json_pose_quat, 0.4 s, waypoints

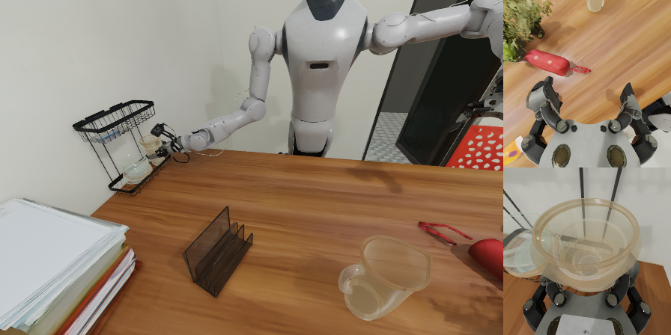R 339 -723 77, 26 -94 -23, -96 -26 0, 98. L 435 413 302, 52 -33 -79, -54 -84 0, 113. Camera 1023 -32 565, -78 -22 -58, -25 97 -4
{"right": {"position": [0.339, -0.723, 0.077], "rotation": [0.375, 0.623, -0.477, 0.493], "gripper": 0.098}, "left": {"position": [0.435, 0.413, 0.302], "rotation": [0.091, 0.907, -0.267, 0.313], "gripper": 0.113}}

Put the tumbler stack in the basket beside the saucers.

{"right": {"position": [0.339, -0.722, 0.076], "gripper": 0.114}, "left": {"gripper": 0.114}}
